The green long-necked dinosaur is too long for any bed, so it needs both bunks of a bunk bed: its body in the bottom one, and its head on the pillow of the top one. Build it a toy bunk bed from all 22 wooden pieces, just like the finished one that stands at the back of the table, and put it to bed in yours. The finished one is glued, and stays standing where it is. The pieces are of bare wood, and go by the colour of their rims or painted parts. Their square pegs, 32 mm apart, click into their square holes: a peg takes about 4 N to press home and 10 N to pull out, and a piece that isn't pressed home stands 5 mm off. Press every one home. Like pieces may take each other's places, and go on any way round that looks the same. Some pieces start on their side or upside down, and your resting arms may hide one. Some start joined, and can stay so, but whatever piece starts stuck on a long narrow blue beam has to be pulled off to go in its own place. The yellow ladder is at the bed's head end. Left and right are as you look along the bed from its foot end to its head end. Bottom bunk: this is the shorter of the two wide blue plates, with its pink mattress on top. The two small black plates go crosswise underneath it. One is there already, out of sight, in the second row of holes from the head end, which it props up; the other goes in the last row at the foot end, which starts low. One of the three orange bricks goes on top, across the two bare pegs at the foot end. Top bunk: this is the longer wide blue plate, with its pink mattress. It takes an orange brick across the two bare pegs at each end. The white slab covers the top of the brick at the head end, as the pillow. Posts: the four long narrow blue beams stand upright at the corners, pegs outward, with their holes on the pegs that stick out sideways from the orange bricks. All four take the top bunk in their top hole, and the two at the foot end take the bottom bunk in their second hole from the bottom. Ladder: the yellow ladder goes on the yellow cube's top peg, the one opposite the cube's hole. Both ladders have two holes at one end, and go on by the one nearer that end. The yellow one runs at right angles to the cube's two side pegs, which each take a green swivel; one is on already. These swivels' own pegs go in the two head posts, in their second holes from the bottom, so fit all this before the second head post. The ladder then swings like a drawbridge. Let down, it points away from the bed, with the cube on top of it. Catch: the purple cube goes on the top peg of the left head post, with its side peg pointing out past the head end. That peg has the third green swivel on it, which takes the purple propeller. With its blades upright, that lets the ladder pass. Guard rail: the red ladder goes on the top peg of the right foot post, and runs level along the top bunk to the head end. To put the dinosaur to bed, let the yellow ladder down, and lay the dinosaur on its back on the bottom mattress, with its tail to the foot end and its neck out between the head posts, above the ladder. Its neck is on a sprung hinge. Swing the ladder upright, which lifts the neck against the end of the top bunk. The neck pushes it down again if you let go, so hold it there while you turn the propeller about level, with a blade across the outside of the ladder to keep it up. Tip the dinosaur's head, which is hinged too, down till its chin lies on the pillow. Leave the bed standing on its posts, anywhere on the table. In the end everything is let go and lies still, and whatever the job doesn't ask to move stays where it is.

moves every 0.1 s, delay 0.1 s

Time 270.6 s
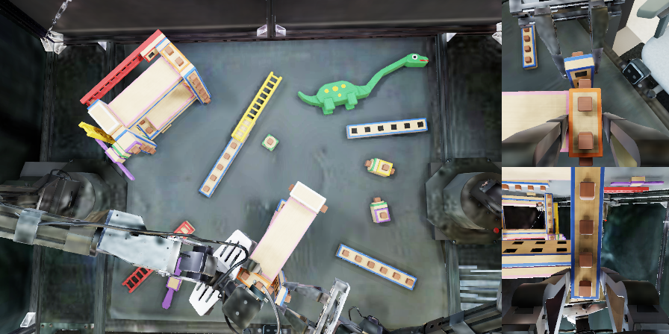C584 R507672203410508544456501410031 L495669210553578466557497582031

L502499499
hold
hold
hold
hold
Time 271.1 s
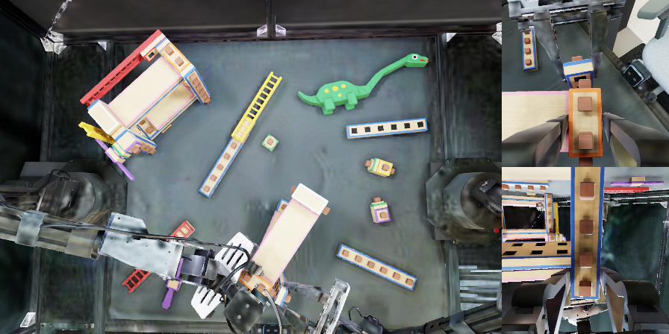C584 R507672203410508544456501410031 L495668210553578466557496582031

hold
hold
hold
L503499498501499499490
L506499497502499499490
